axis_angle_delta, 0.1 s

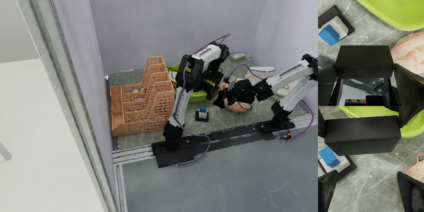R 166 -21 120, 81 44 -39, 48 -87 1, 90. L 216 12 162, 17 7 -98, 60 -80 5, 85. Camera -667 522 923, 72 -17 -67, -23 -97 -1

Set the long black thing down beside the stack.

right position: 0.2 0.1 0.3; rotation: 0.09 -0.96 -0.26 0.4; gripper: 9.0
left position: -0.1 -0.1 -1.1; rotation: 0.38 0.86 0.34 1.5; gripper: 4.4
